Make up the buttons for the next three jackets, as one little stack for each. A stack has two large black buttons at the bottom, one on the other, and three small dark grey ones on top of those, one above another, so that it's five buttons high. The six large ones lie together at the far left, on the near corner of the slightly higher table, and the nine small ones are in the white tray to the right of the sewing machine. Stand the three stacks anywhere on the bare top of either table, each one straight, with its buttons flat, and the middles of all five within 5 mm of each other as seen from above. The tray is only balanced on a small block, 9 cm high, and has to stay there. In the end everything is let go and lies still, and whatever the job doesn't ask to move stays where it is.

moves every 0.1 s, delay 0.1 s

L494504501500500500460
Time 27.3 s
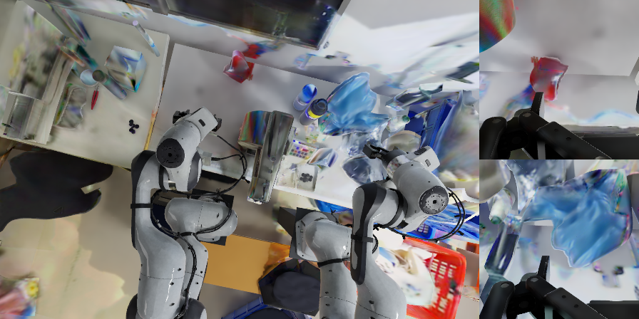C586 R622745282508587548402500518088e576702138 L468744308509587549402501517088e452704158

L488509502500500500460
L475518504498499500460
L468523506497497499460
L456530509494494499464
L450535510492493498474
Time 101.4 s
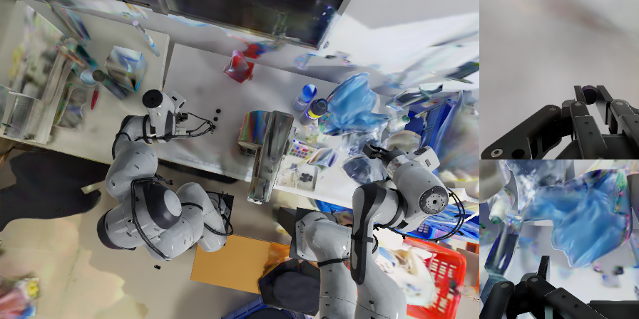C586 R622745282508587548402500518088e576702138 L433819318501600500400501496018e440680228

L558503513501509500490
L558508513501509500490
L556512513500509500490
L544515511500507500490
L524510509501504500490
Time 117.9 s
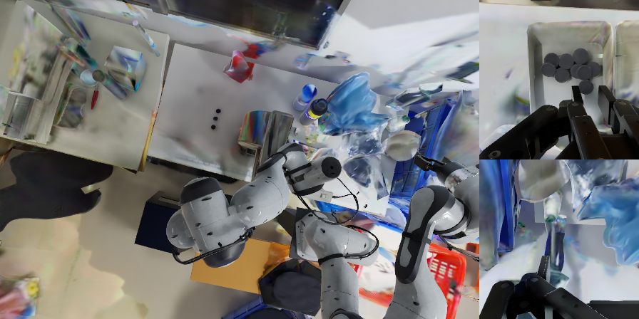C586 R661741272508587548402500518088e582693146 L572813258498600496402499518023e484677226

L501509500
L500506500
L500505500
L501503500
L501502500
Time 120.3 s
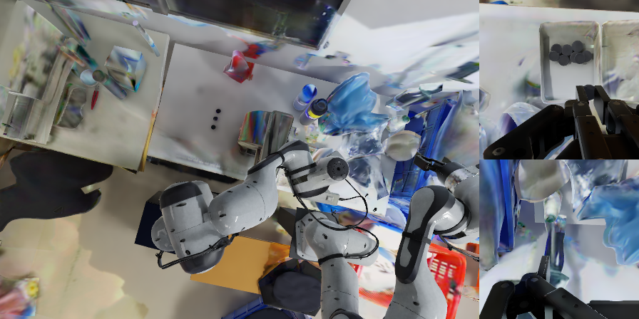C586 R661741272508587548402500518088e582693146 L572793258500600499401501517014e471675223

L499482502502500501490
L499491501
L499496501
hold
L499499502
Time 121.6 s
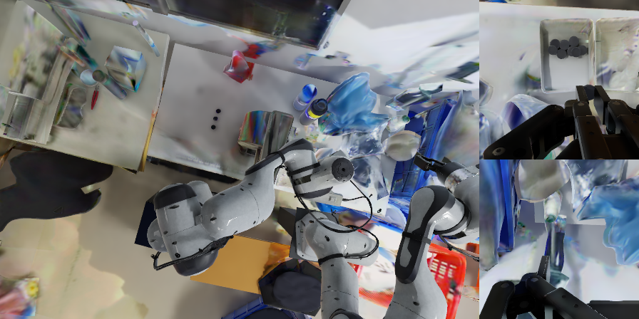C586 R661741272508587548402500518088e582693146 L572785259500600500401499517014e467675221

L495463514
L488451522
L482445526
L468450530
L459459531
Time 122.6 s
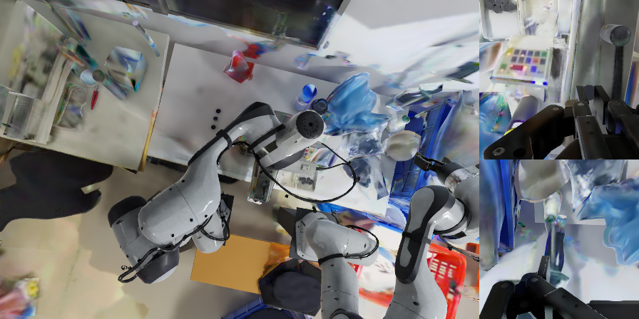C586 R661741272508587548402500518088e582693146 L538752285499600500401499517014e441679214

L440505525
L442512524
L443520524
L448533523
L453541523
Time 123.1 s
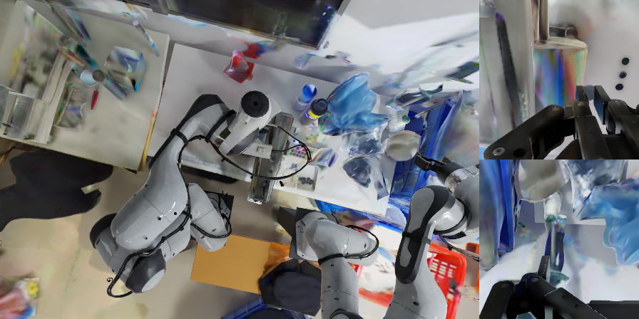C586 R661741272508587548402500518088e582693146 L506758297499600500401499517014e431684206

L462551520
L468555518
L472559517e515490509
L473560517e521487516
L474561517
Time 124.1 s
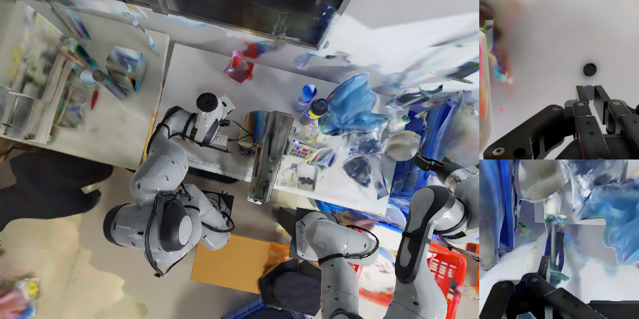C586 R661741272508587548402500518088e582693146 L473815313499600500401499517014e447678224

L494531507
L496523505
L500511502
L499503502
hold
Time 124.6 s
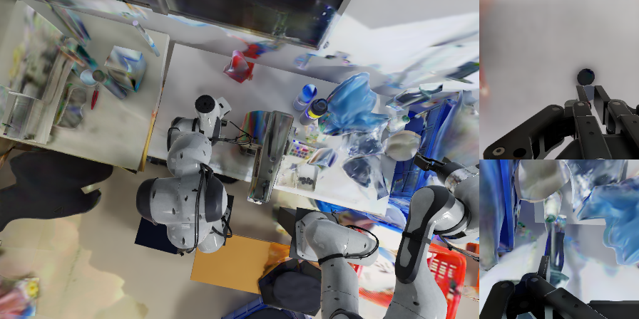C586 R661741272508587548402500518088e582693146 L471828316499600500402499517014e465677238

hold
hold
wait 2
L499504500
L498508500
L498516500
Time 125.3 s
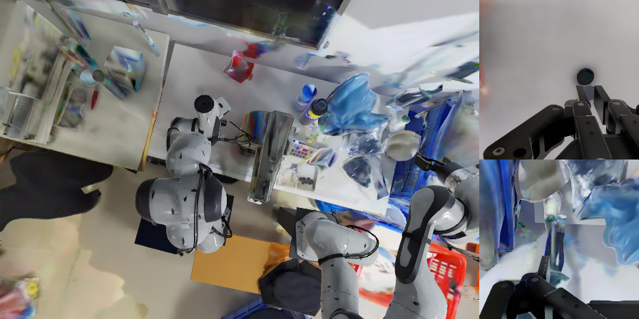C586 R661741272508587548402500518088e582693146 L470828316500600500401500517014e467677239

L499521500
L499518501
L499512502
L499507502
L499509500
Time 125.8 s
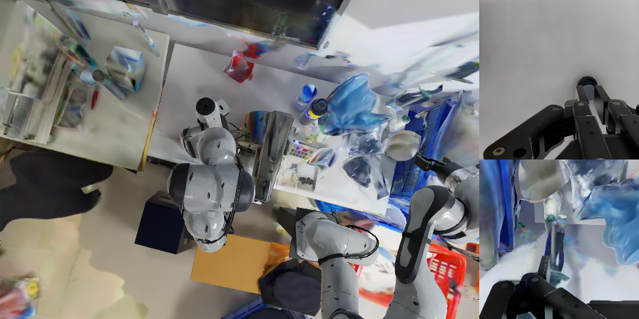C586 R661741272508587548402500518088e582693146 L470836316499600500401499517014e483681246

L500508500
L501505501
L499503501
L499502500
L500502501
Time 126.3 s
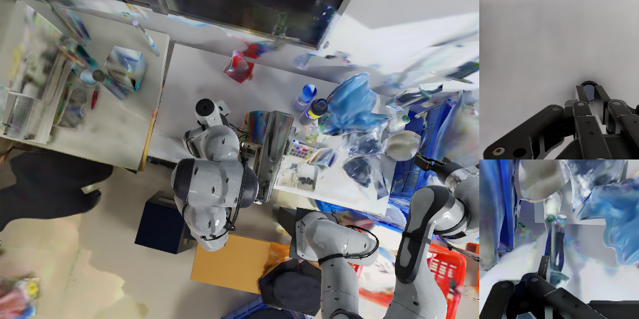C586 R661741272508587548402500518088e582693146 L470838316500600500401500517014e485682248

hold
hold
hold
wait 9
L499501499500500500514
L499501499500500500509
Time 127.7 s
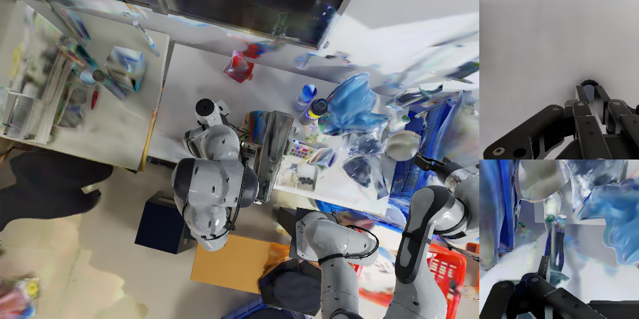C586 R661741272508587548402500518088e582693146 L470839316500600500401500517014e486683249

L499501499500500500509
hold
hold
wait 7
L500496500
L500493500
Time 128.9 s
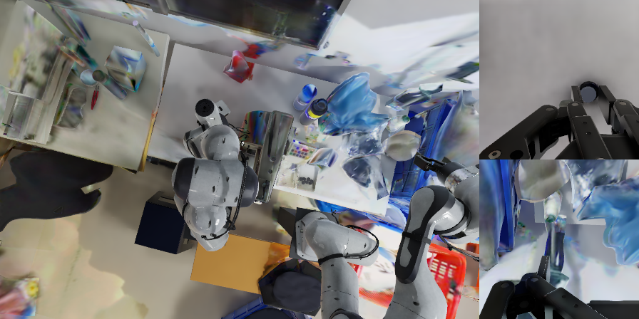C586 R661741272508587548402500518088e582693146 L470839316500600500402500517023e485682248

L501486500
L501482498
L504470496
L507462494
L514446490e383495443
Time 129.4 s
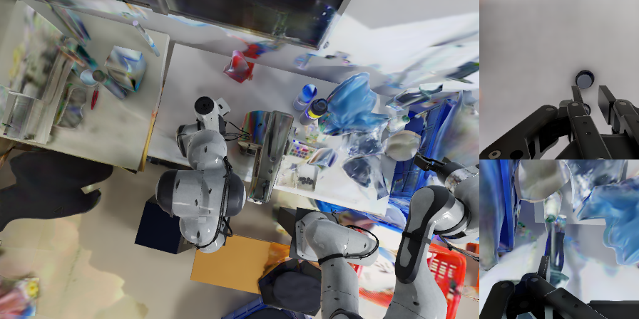C586 R661741272508587548402500518088e582693146 L471831316500600501402500518023e473679239

L517431487e388505429
L519418487e406512422
L517416488502499504500e433517429
L520432484500499503500
L528451485
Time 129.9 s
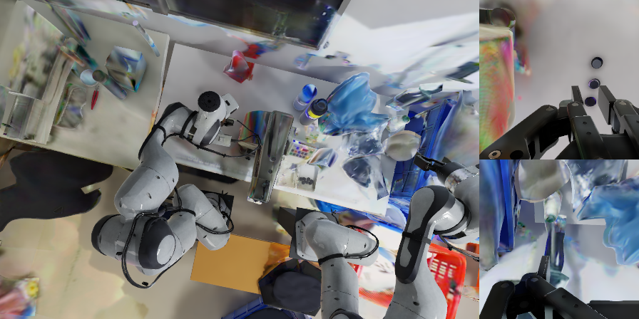C586 R661741272508587548402500518088e582693146 L480798310501600501402501518023e434682212

L528446487
L524441485
L526444483
L531448482
L539454480498500501500
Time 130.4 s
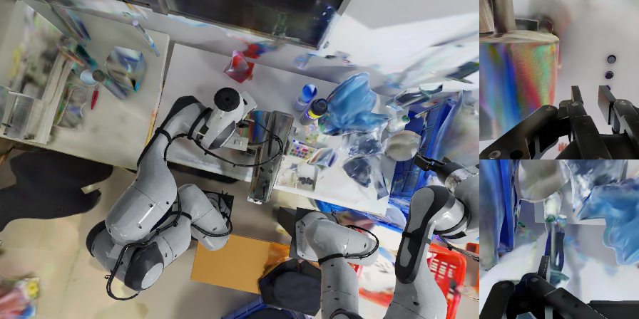C586 R661741272508587548402500518088e582693146 L495771303501600500402501518023e429686204

L542458479e511493504
L548470477e516491507
L552477476
L555488474
L556493475
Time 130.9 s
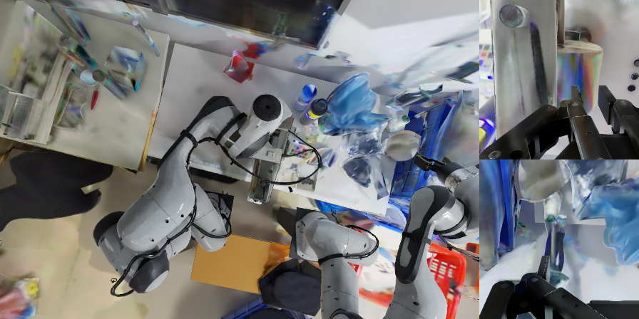C586 R661741272508587548402500518088e582693146 L520753291500600499402500518023e435682207

L556499475
L558500475
L557502474
L556504474
L552513472
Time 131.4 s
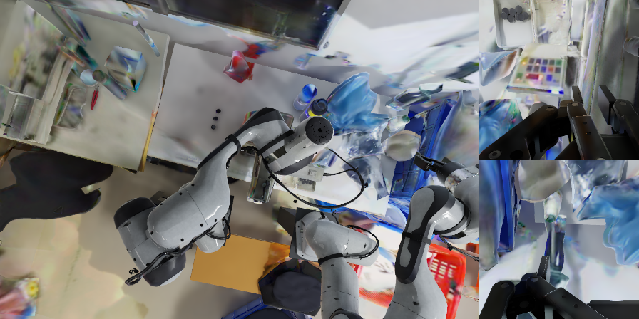C586 R661741272508587548402500518088e582693146 L550753277500600499402500518023e448677214

L549521470
L537536470499499500500
L527545471
L513554475
L507557476
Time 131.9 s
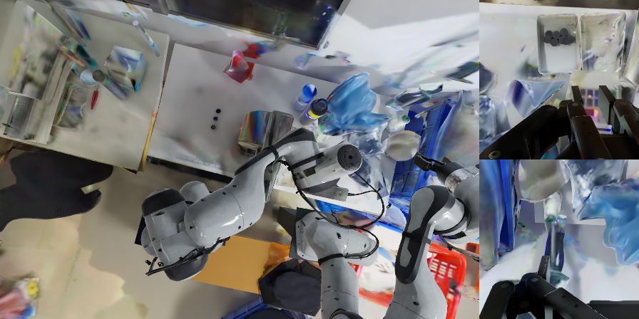C586 R661741272508587548402500518088e582693146 L570770262499600497402500518023e463675219

L504560481e521500501
L504561485e528500503
L503553493
L502544497
L501528501
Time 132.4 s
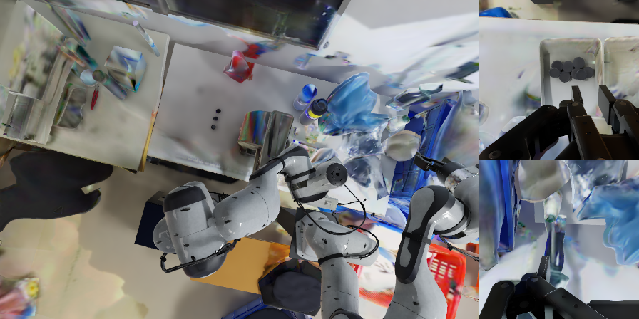C586 R661741272508587548402500518088e582693146 L572800253500600497402500518023e474675220

L500521500
L500509500
L500502500
hold
hold
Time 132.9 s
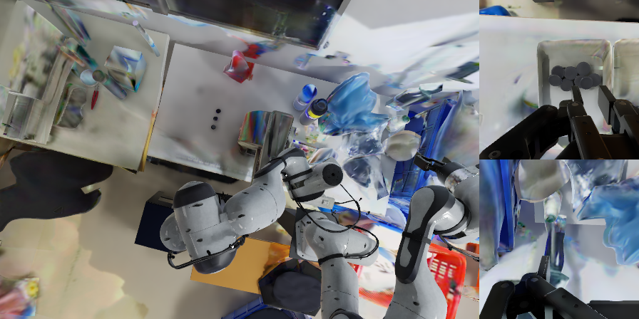C586 R661741272508587548402500518088e582693146 L572807253500600498402500518023e479676223

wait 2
L499505499
L499512499
L500517499
L502518500
L502513500
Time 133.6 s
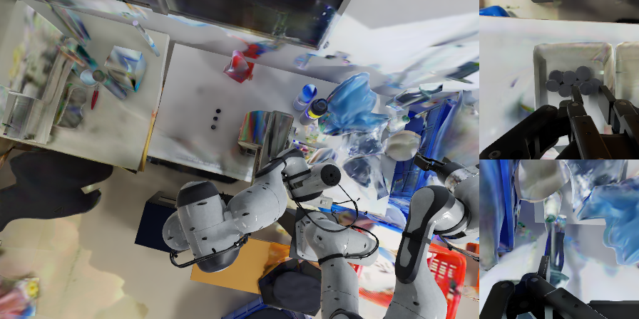C586 R661741272508587548402500518088e582693146 L572811253500600498402500517023e481676223

L501510500
L501507500
L501506500
L501504500
L501502500
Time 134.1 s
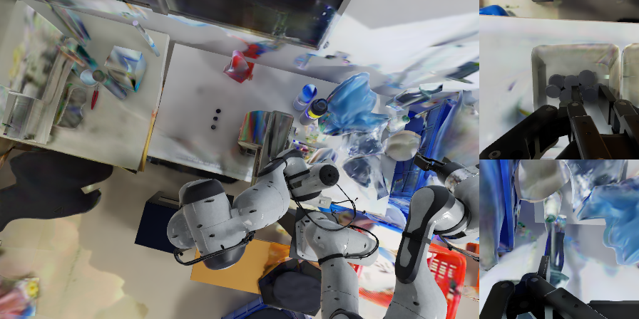C586 R661741272508587548402500518088e582693146 L572815253500600498402500517023e484677224

hold
hold
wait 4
L500500500499500501478
L500500500499500501478
L500499500500500500482
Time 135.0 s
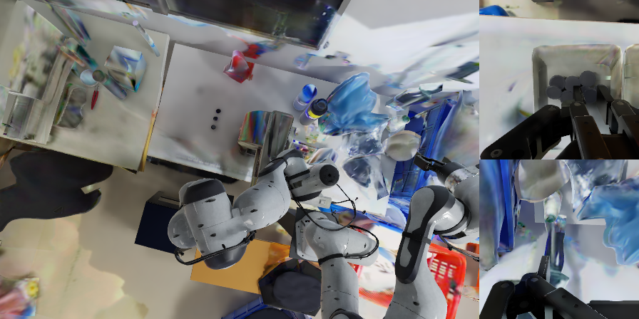C586 R661741272508587548402500518088e582693146 L572816253499600497401500517017e485677225

L500497500500500500487
L498492500500500500487
L499487500500500500487
L499477500
L499472500
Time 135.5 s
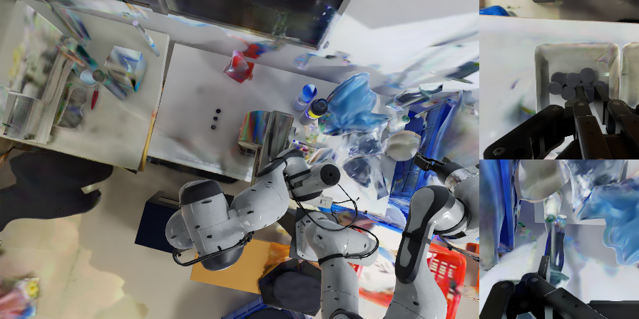C586 R661741272508587548402500518088e582693146 L572812253500600497402500517014e482676224

L499461500501500501490
L498455501502500501490
L498458500
L498466500
L499480500501500500490
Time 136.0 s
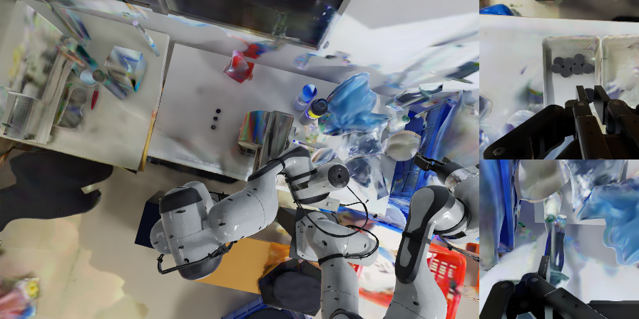C586 R661741272508587548402500518088e582693146 L572792253500600499402500518014e470675219

L500485500
L498492500
L498497500
hold
hold
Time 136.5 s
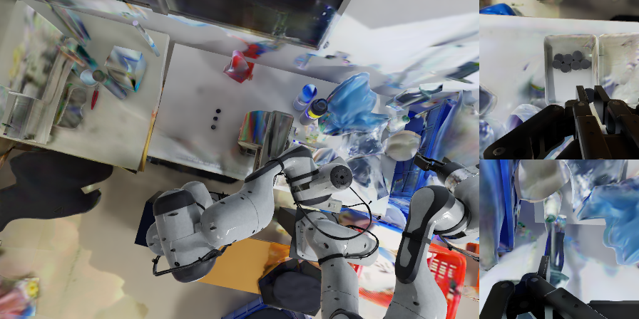C586 R661741272508587548402500518088e582693146 L572787253500600500402500518014e467675218

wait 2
L499493504
L498486507
L497473513
L495465515
L490454522
L485448527
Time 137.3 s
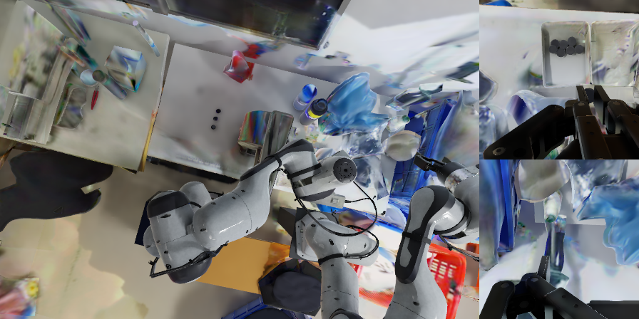C586 R661741272508587548402500518088e582693146 L571776259500600500401500517014e463675217

L474450531
L467457531
L457471530
L451479530
L444490528
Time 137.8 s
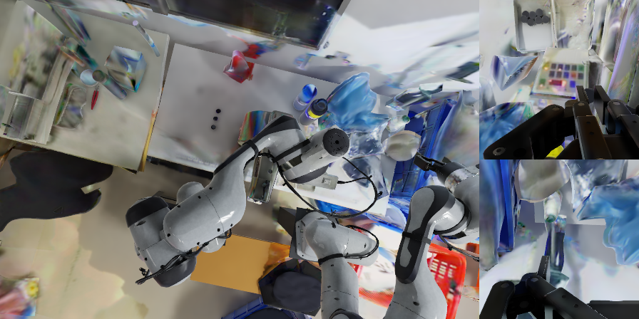C586 R661741272508587548402500518088e582693146 L555754275500600500401500517014e452676213

L443496526
L443500524e476509481
L443500524e480509480
L443504524
L443508524
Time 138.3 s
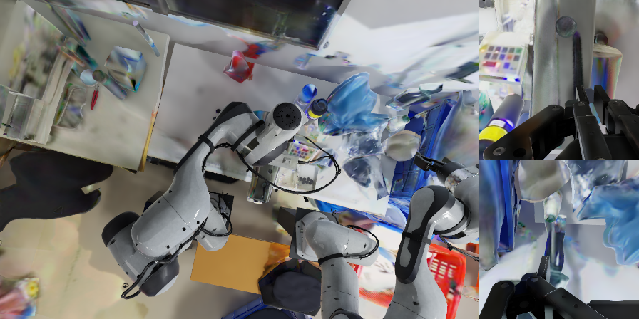C586 R661741272508587548402500518088e582693146 L525752289500600500401500517014e440681205

L446519524
L449525523
L456536521
L460542520
L466549517
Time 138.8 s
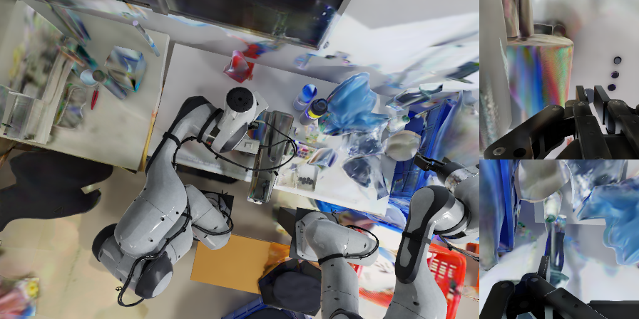C586 R661741272508587548402500518088e582693146 L499765301500600500401500517014e435683201

L470553516
L474555515e516490513
L474556515e521488519
L474556515
L475556515
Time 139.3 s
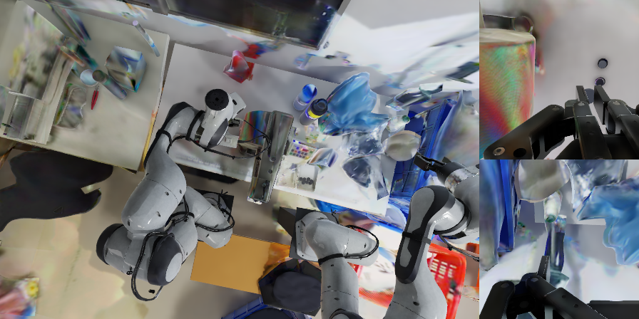C586 R661741272508587548402500518088e582693146 L483792309500600499401500517014e441680208

L476556515
L476557514
L482550511
L487541509
L495528506
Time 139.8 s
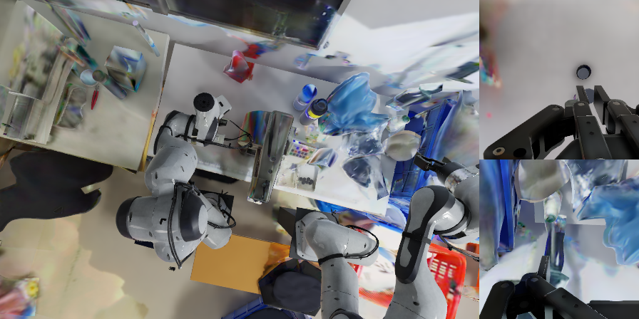C586 R661741272508587548402500518088e582693146 L471820314500600500402500517014e455676228

L498521504
L501509502
L501503501
hold
hold
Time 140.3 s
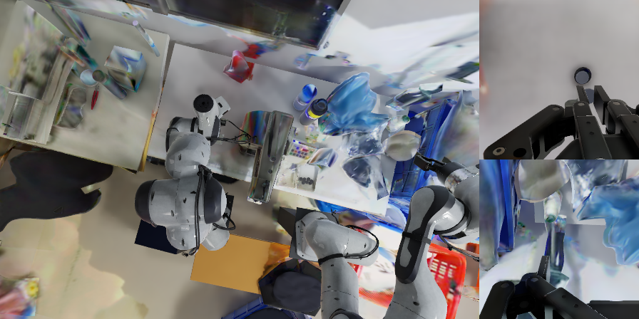C586 R661741272508587548402500518088e582693146 L470827316500600500402500517014e465677238

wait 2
L500503498
L499507498
L498515498
L498521499
L499519500
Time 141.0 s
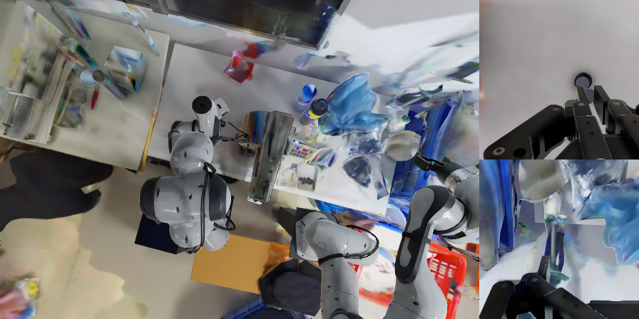C586 R661741272508587548402500518088e582693146 L469830315501600500402501517014e469678240

L500513501
L500508502
L498508501
L499508501
L500506502
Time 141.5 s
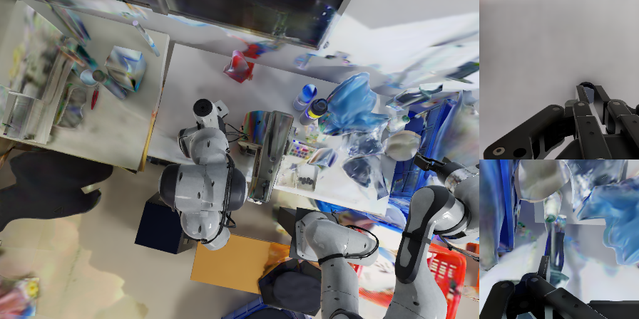C586 R661741272508587548402500518088e582693146 L469836314501600500402501517014e478680246

L500503501
L499502501
hold
hold
hold
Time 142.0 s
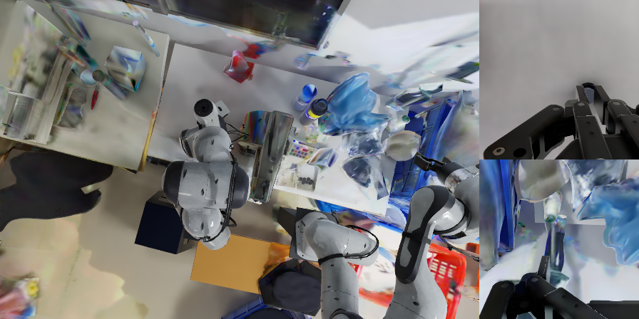C586 R661741272508587548402500518088e582693146 L470837315501600500402501517014e480681248

hold
hold
hold
hold
hold
L500500500500500500514
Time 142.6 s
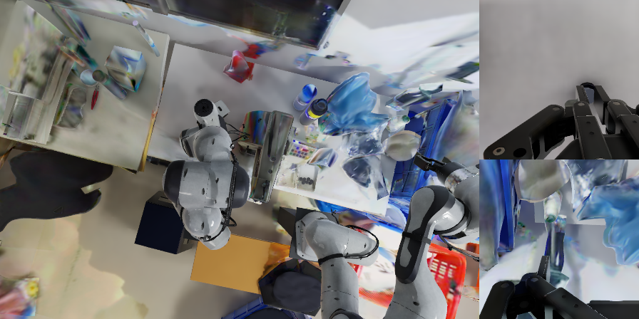C586 R661741272508587548402500518088e582693146 L469838315500600500402500517014e480681248

L500500500500500500510
L500500500500500500510
hold
hold
hold
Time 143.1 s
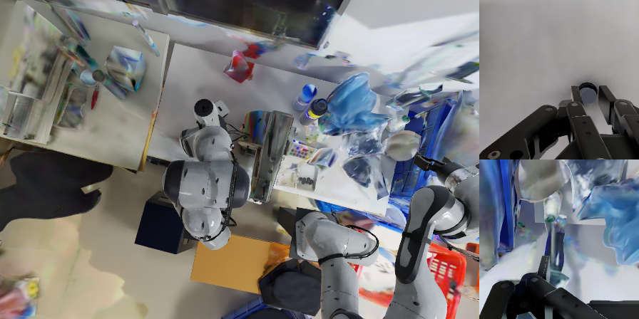C586 R661741272508587548402500518088e582693146 L469838315500600500402500517023e480681247

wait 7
L500496500
L500493500
L501486499
L501481497
L504470495
L507462494
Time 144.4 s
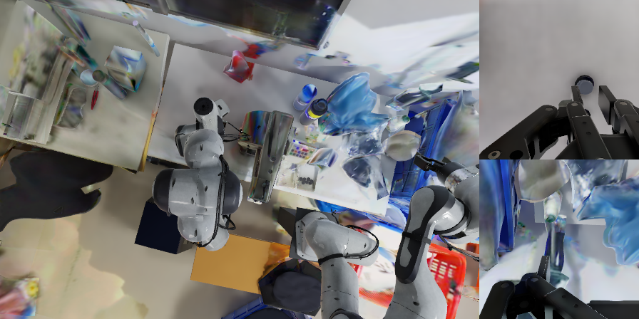C586 R661741272508587548402500518088e582693146 L470832315500600500402500518023e472679241

L515447491e421496442
L518437489499500501500e430504435
L521435487
L525443485
L527445485499501502500
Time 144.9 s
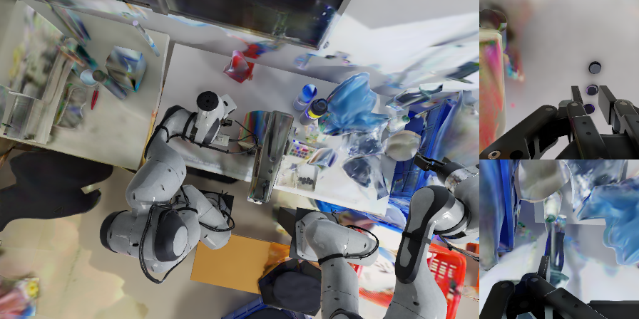C586 R661741272508587548402500518088e582693146 L479804311501600499402501518023e441679216

L525442485
L525442485
L527443485
L531446483498501500500
L533447482
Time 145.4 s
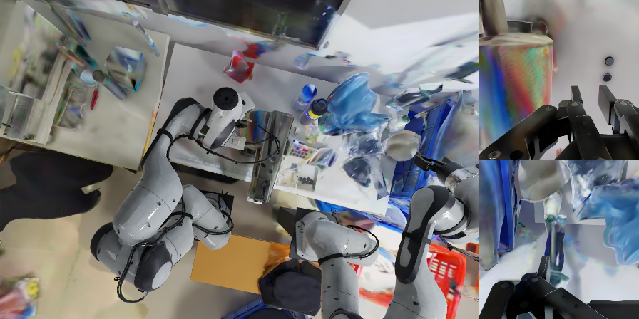C586 R661741272508587548402500518088e582693146 L493775304500600499402500520023e433684204

L539455479e505498499
L544461477e510495501
L550473473499500501500
L553479473
L555490472
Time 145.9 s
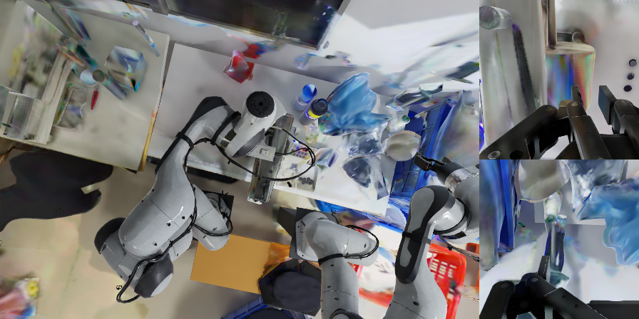C586 R661741272508587548402500518088e582693146 L516754292500600498402500521023e436682204

L555496472499500500500
L556500471
L557500472499500501500
L556502471
L555506470499500500500
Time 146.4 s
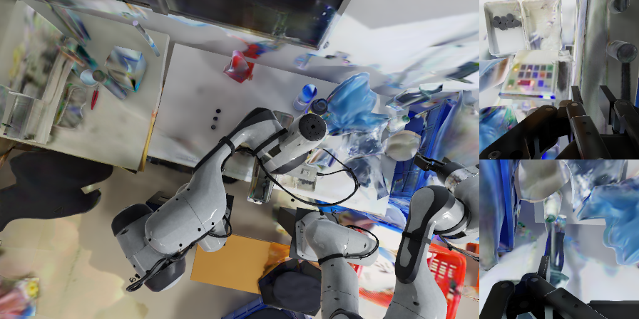C586 R661741272508587548402500518088e582693146 L546753277499600496402500522023e447678211

L549516467
L544524465499500500500
L532537464
L522546465
L509554469500500500500
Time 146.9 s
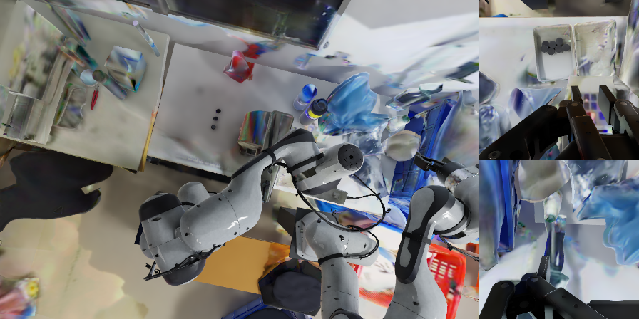C586 R661741272508587548402500518088e582693146 L568766259498600494403499523023e461675216

L504556472
L503560479
L503562482500501499500
L502553490
L501544496
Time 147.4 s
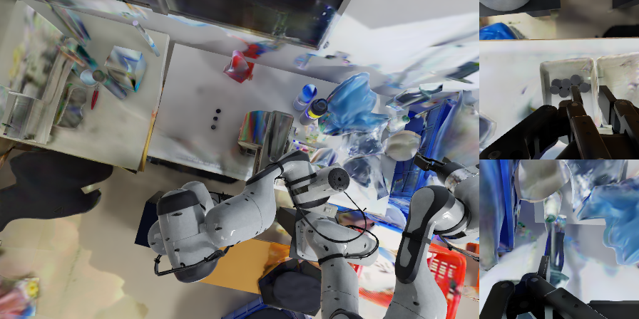C586 R661741272508587548402500518088e582693146 L570796246498600494403499524023e470675218

L501528500
L500521500
L501509500
L500502500
hold
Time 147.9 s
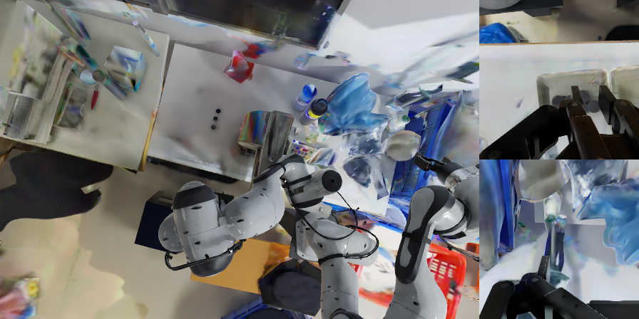C586 R661741272508587548402500518088e582693146 L570808246498600494403500524023e478675221

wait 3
L499505499
L499512500
L501518500
L502518501
L502513500
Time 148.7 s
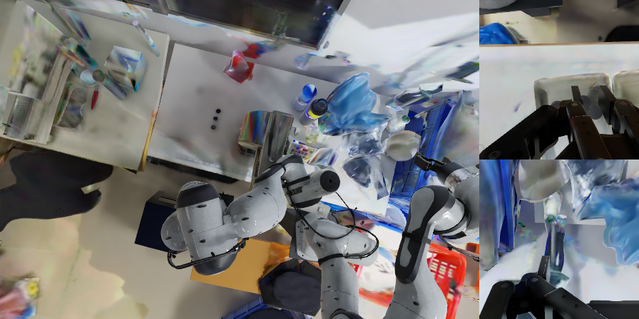C586 R661741272508587548402500518088e582693146 L570813245498600494403500524023e480676222

L501509500
L501506500
L501505501
L501504501
L500502501
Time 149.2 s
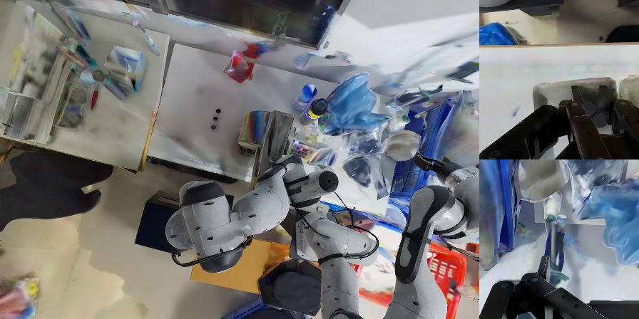C586 R661741272508587548402500518088e582693146 L570816245498600494403500524023e484676223

L501502501
L501501502
L502501504
L502501506
L502501506
L501501505
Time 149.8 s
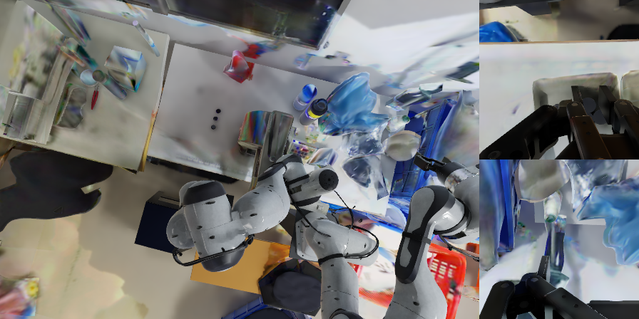C586 R661741272508587548402500518088e582693146 L571817247498600494403500524023e484677223

L501501503
hold
hold
hold
L500501501499500500477
L500500501499500500477
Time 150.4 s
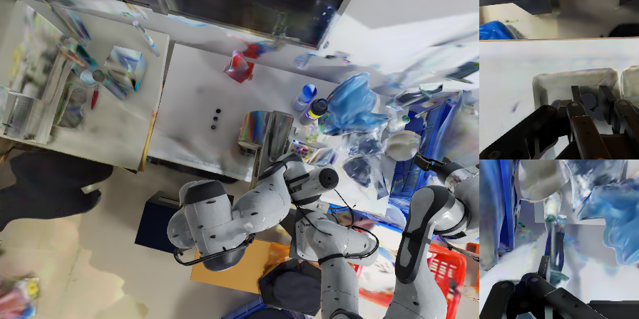C586 R661741272508587548402500518088e582693146 L571817248498600494403500524022e485677224

L500499500500500500481
L500498499500500500487
L500492499500500500487
L500487500500500500487
L499475500
